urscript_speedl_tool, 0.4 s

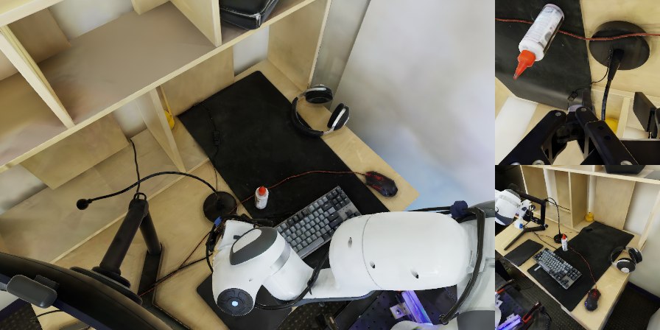R -44 925 297, -7 72 69, -85 31 -41, 47. Camera 1101, 1 89 46, 100 -1 0

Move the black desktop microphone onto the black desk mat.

speedl(in_tool([-0.046, 0.013, 0.031, 0.05, 0.10, 0.33]), a=5)
rq_move(121)
